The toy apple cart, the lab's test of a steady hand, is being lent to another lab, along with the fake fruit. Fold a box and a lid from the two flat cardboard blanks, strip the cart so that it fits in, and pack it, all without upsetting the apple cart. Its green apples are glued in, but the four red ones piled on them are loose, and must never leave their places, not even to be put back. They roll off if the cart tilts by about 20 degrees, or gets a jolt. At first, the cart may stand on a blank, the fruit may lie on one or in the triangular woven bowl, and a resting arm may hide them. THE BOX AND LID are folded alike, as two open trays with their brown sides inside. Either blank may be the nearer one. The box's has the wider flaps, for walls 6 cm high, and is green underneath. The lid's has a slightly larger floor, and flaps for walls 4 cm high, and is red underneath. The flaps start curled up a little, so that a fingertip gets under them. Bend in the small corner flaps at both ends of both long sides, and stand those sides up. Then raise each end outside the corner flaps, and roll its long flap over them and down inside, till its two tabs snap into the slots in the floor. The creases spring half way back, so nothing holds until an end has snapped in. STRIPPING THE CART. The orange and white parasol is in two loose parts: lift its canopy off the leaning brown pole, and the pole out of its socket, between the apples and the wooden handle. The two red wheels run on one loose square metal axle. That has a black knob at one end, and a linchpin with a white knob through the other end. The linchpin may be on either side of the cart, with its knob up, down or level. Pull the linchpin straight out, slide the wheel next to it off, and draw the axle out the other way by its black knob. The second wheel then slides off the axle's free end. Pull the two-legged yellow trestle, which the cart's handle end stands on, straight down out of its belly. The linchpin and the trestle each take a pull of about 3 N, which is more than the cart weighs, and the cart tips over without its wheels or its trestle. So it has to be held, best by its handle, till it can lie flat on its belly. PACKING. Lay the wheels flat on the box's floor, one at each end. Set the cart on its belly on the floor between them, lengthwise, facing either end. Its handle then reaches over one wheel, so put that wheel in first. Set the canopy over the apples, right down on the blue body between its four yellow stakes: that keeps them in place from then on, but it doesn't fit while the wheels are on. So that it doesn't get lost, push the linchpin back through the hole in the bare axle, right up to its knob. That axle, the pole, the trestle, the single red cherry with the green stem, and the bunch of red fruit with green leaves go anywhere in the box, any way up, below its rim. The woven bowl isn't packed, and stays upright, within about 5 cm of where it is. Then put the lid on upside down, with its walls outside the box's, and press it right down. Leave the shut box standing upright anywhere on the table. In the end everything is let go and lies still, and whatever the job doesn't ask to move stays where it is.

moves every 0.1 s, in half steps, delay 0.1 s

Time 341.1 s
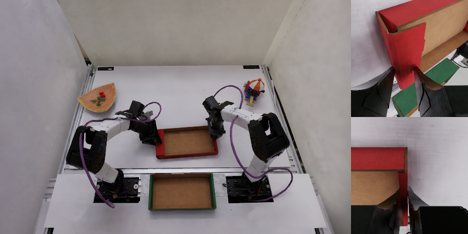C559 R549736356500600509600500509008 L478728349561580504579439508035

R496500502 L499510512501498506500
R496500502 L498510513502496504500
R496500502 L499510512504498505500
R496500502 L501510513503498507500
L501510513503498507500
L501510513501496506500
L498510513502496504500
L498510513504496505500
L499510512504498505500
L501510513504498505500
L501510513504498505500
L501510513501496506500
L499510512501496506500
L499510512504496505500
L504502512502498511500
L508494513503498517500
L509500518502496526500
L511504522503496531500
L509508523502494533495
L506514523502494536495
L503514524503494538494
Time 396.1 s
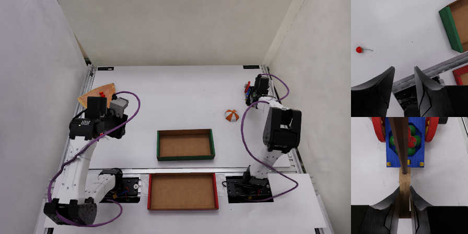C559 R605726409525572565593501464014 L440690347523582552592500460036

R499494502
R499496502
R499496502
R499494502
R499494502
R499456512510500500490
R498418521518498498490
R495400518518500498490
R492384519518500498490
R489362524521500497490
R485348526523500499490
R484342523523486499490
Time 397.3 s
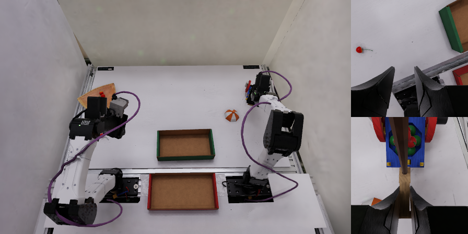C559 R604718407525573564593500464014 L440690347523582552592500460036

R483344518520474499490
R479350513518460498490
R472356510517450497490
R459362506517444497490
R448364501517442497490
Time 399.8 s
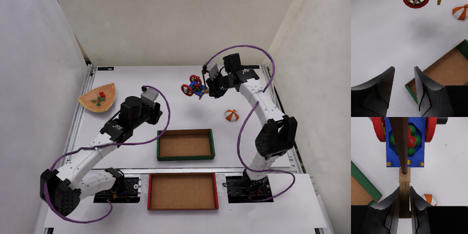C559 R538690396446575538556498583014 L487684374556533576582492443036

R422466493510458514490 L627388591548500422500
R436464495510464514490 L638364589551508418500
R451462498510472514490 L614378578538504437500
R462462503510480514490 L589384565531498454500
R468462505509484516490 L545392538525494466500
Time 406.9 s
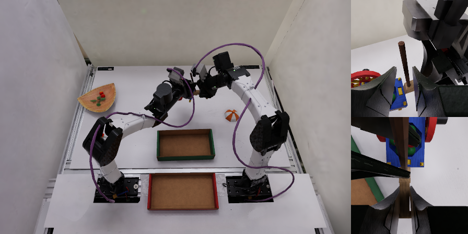C559 R528689394437572528540500591014 L521671401562493578575478438030

hold
hold
R493494503502498504490 L500498500500500500485
R488490504504496508490 L501498498500500500485
R488492504503496507490 L500498500500500500482
R488492504503496507490 L500498500500500500492
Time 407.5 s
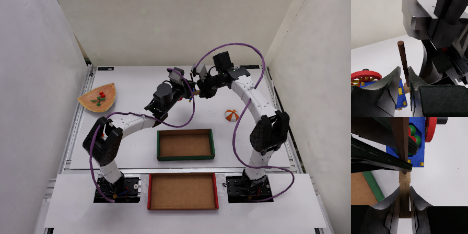C559 R528689394437572527540501591014 L521671401562493578575478438012

R488492504503496507490 L499498502500500500495
R489490502504496508490 L496498502
R489490502504496508490 L496498502
R489490502504496508490 L496496502
R489490502504496508490 L496498502500500500494
R489490502504496508490 L496498502500500500494
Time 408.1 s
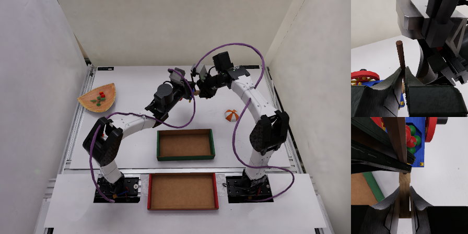C559 R528689394437572527540501592014 L522671400563493577575478437006

R490492500503496507490 L496498502500500500495
R490492500503496507490 L496500502500500500495
R491494499501496506490 L496500502499500502495
R495498497501498503490
R501502496498500499490
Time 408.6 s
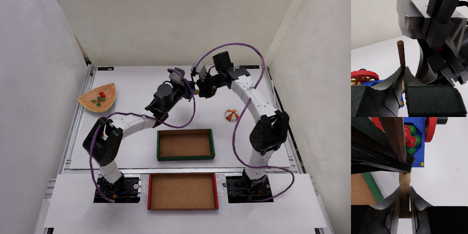C559 R528689395436572528540500592014 L522671400562493578575478438006

R501502496 L494472498502500497495
L491442496507500493495
L489420495511500491495
L486412495511500491495
L485408497511500491495
R503502499 L482402498511500491495
R503502499 L484412499511500491495
R506504499 L487418498512500489495
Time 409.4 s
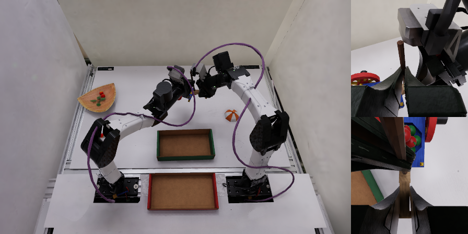C559 R527689394435571527539501592014 L521668400562495578576478439006

R507504500 L488418497513502487495
R509504501 L488420497515502486495
R507504500 L488420497515502486495
R507504500 L488420497515500486495
R507504500 L488418497515500486495
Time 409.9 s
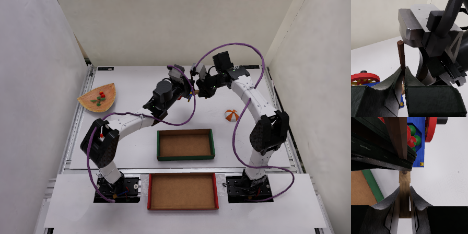C559 R527689394435571527539501592014 L521668400562495578576478438006

R507504500 L488420497515500486495
R507504500 L488420497515500486495
R507504500 L488420497515500486495
R509504501 L488420497515500486495
R509504501 L488420497515500486495
R507504500 L489420498515500486495
R506504499 L492434497512502489495
R506504499 L501468498506502495495
R507504500 L508506498
R507504500 L513516499
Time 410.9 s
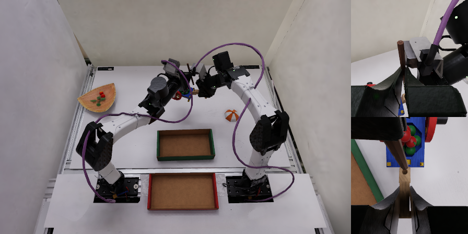C559 R527689394435571527539501592014 L518656400560486579575478438006

R507504500 L513516499
R506504499 L513516499
R504504498 L513514499
R504504498 L513514499
R504504498 L513514499
R504504498 L513514499
R504504498 L513514499
R504504498 L513514499
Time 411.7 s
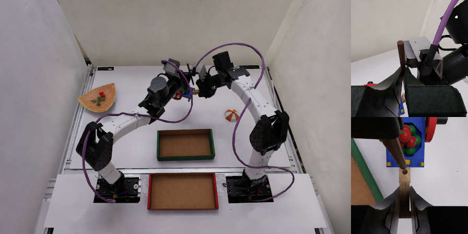C559 R527689395435571528540500592014 L518656400560486579575478438006

R502504497 L513514499
R502502497 L510512500
R501502496 L509512501
L506510502
L506510502
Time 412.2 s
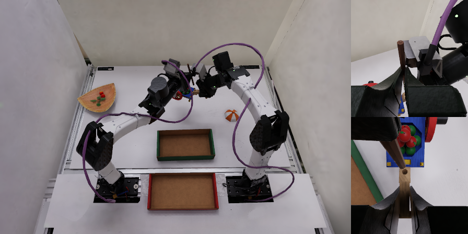C559 R528689395437572528540500592014 L518656401561486578575478438006

L506510502
L506510502
L504508501
L503506502
L502504501
L502504501
hold
hold
hold
hold
hold
L500500500
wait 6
L490502486
L481504475
L467504456
L458504440
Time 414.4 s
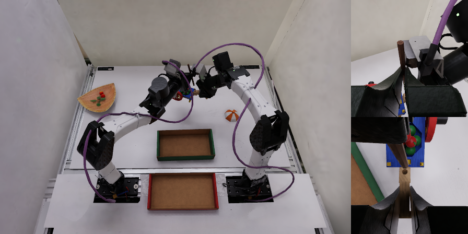C559 R528689394437572527540501592014 L518658400562487578575478437006

L453496437
L463492455
L470502463
L474514470497494501495
L473524469496494502495
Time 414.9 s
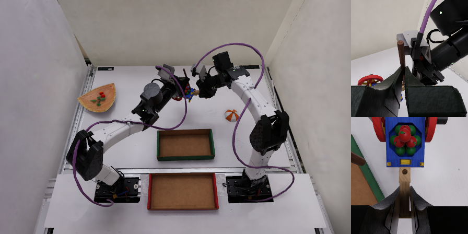C559 R528689394436572527540501592014 L513655391563485576573478435006

L473516469497492501495
L471508475497492501495
L471508478497490501495
L472514481497490501495
L472522481496490502495
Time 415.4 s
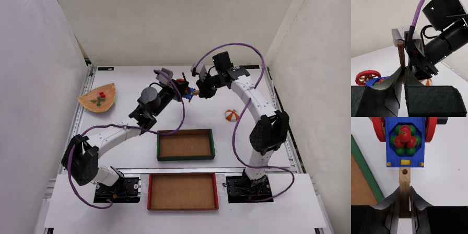C559 R528689394436572527540501592014 L512654386564484575572478434006

L473524486495490504495
L473520494496490502495
L475518498496488502495
L477522499495488504495
L477522501495488504495
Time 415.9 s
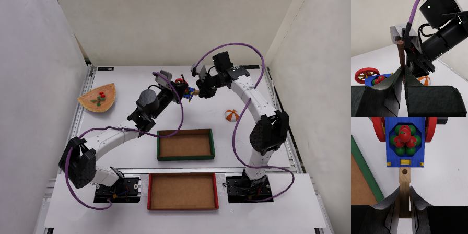C559 R528689394436572527540501592014 L512654384565484574571478433006

L478522500495490504495
L477522501495490504495
L477522501495490504495
L478522500495490504495
L478522500495490504495
L478522500495490504495
L478522500495490504495
L478522500495490504495
L478522500495490504495
L483516500496492502495
L494506501499498502495
L502498501500500500495
hold
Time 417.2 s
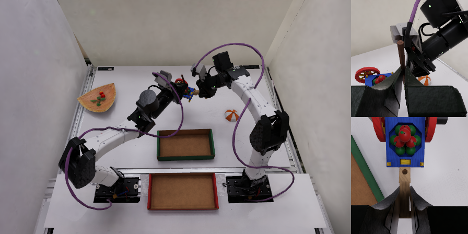C559 R528689394436572527540501592014 L512655384564484575572478434006

hold
hold
hold
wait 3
L499504502
L499504502
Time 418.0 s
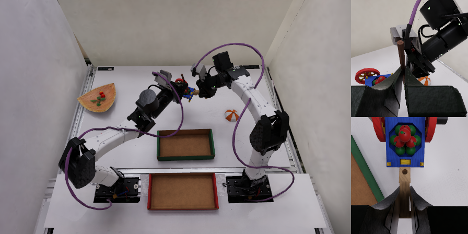C559 R528689394436572527540501592014 L512654384564483575571478434006

L499504502
L499504502
L499506502
L499504502
L500504500
R497496501501498503490 L486490474495498518495
R490492500503496507490 L474476446489496534495
R490492500503496507490 L466498426482500558495
R489492498501496506490 L457524420479500573495
R492494497501496506490 L462592438471502592495
R492496494499496504490 L474664456463504608495
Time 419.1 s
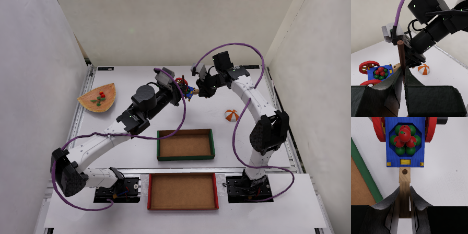C559 R528689395436571528540500592014 L510647373568503573573491432006

R496498495498498503490 L477694463460508616495
R502502494497500501490 L471690461462514617495
R502502494 L462664453468520611495
R500502493 L458638447471524606495
R500502493 L456628444475530604495
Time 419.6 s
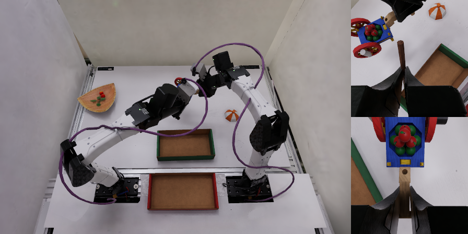C559 R528689395436571528540500592014 L510675365556557560562519424006

R500502493 L455626445476534602495
R499502494 L450628449475536604495
R500502493 L448626455474538603495
R500502493 L450620466473540600495
R500502493 L449618475473542600495
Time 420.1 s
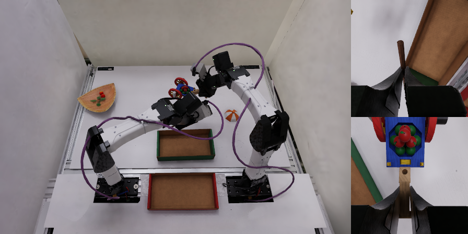C559 R528689395436571528540500592014 L508698357525589538528531409006

R499502494 L446618490479532577495
R500502493 L444618503485522555495
R499502494 L449606511492512533495
R500502493 L462598517496506519495
R499502494 L475596526499504512495
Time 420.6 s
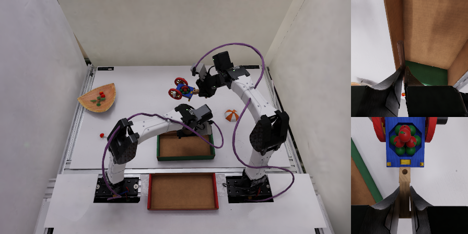C559 R528689395436571528540500592014 L504718355501596526505526404006

R502502494 L480598530500502507495
R502502494 L480588525500502507495
R501502496 L480580523498500506495
R499502494 L482564516
R499502494 L479554513
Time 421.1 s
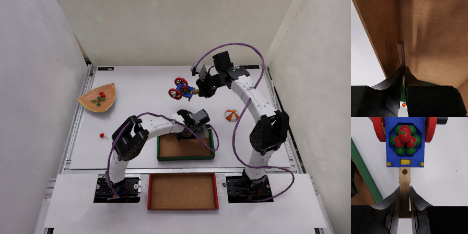C559 R528689395436571528540500592014 L504732360501596527505527404006

R499502494 L477540506498500506495
R500502493 L476530500497502508495
R500502493 L472522498496502509514
R499502494 L471520497495500511513
R501502496 L470520494495500511511
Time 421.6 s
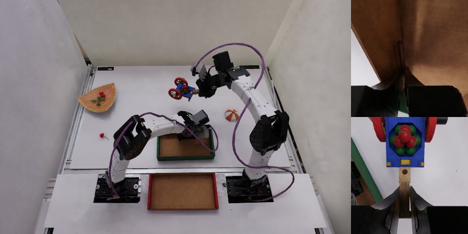C559 R528689395436571528540500592014 L504734361503596528505528404017

R501502496 L470520494495500511500
R501502496 L470520494495500511500
R499502494 L470520494495500511500
R499502494 L477470487498498506500
R499502494 L484422482502498501500
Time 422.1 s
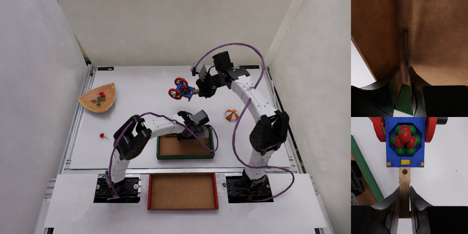C559 R528689395436571528540500592014 L504734361502596528505528404018

R501502496 L482390473
R501502496 L489362470504498498500
R501502496 L487354469505496496500
R499502494 L478368461
R499502494 L465398469500496507500
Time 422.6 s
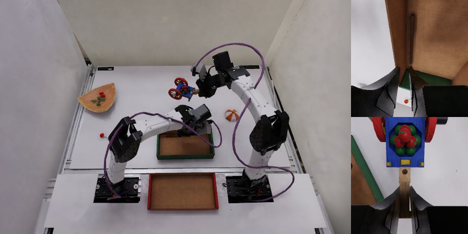C559 R528689395436571528540500592014 L506716359506595530506529405018

R499500494 L457418481498498511500
R501500496 L456436494510486492500
R501500496 L456442504521474473500
R501498496 L457440514530464455506
R501498496 L465434530538458441506
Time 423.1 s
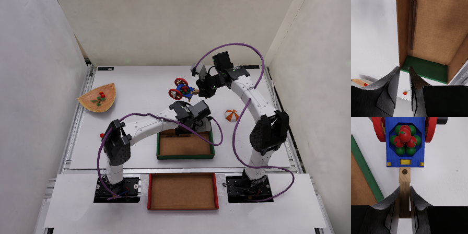C559 R528689395436571528540500592014 L501706356510594534513532406019

R501498496 L479434546542456432506
R501498496 L485442550541456429500
R499498494 L488444553542456427500
R498498496 L491442556542456424500
R499498494 L491438556543458423505
